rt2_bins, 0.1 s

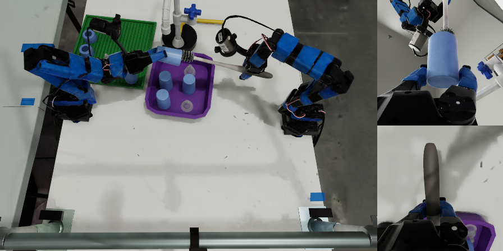R 89 -157 99, 11 17 -98, -99 6 -10, 11. L 91 72 174, 31 -93 18, 78 14 -62, 38. Camera -276 -11 672, 33 0 -94, 6 -100 2

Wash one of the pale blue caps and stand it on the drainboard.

0 130 138 130 127 129 130 255 128 128 128 128 128 128 255
